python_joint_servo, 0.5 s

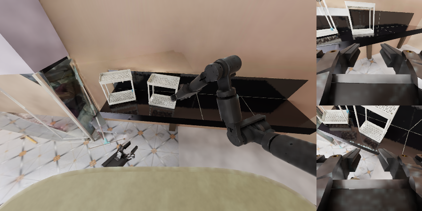R joints -38 96 69 -96 11 111 12, 627 -122 371, 55 17 -82, 30 -96 0, 42. L joints -51 -90 118 -104 34 -7 -15, 440 171 114, 83 -51 -25, -52 -85 0, 48. Torso joints 199. Base. Camera 117 1 820, 71 0 -71, 0 -100 0
right.servo_j([-0.662, 1.673, 1.204, -1.669, 0.191, 1.937, 0.203])
right.gripper.move(0.042)
left.servo_j([-0.882, -1.565, 2.062, -1.809, 0.588, -0.123, -0.259])
left.gripper.move(0.048)
torso.move(0.199)
base.move(0.000, 0.000, 0.000)

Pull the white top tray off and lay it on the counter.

right.gripper.move(0.040)
left.gripper.move(0.047)
base.move(0.019, 0.017, 0.000)
